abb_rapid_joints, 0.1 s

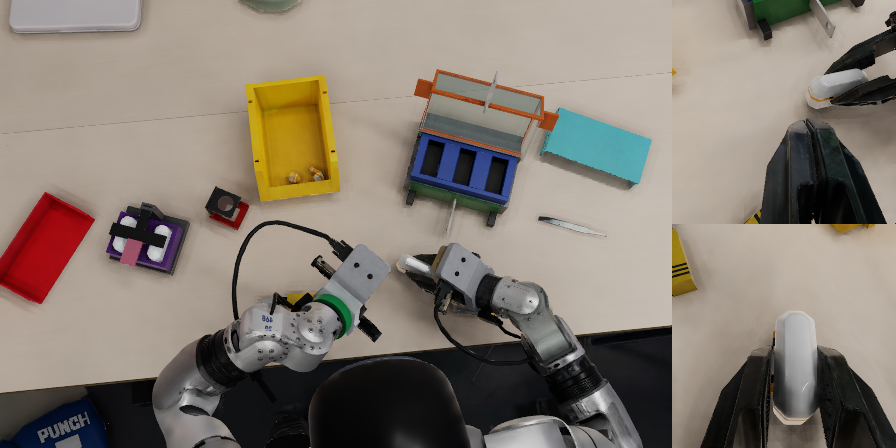R joints -2 -43 6 -19 22 20 38, 250 -112 30, 53 70 -47, 80 -60 1, 22. L joints -52 30 -37 -33 -95 67 53, 241 -45 91, 47 -60 -65, -78 -62 0, 0. Camera 92 33 930, 26 -5 -96, -18 -98 0
T_ROB_R: MoveAbsJ [-1.9,-42.7,6.1,-19.2,21.9,20.2,37.9], vmax, fine, tool0;
T_ROB_R: g_MoveTo 22.3;
T_ROB_L: MoveAbsJ [-52.1,30.5,-36.9,-33.0,-94.6,66.5,53.3], vmax, fine, tool0;
T_ROB_L: g_MoveTo 0.0;

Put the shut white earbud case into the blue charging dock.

T_ROB_R: MoveAbsJ [-1.7,-44.1,4.4,-22.4,24.0,23.3,37.6], vmax, fine, tool0;
T_ROB_R: g_MoveTo 0.0;
